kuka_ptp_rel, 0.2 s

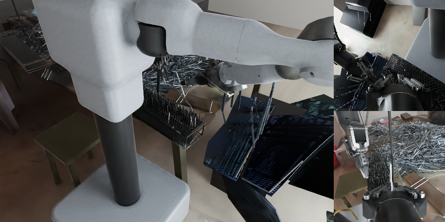R joints 26 11 -97 122 59 -1 -23, 310 -74 762, 16 82 -55, 94 -29 -15, 3. L joints -25 -42 71 -131 -8 12 49, 253 -40 796, -7 -52 -85, -46 77 -43, 15. Camera -432 -549 1324, 63 46 -63, 60 -80 0

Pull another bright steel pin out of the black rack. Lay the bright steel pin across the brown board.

R: PTP_REL {A1 -3.22, A2 2.06, A3 7.46, A4 0.01, A5 6.49, A6 -8.93, A7 4.04}
R: GRIP(0.0)
L: PTP_REL {A1 -0.28, A2 -3.72, A3 0.89, A4 1.02, A5 0.55, A6 3.29, A7 1.83}
L: GRIP(16.1)
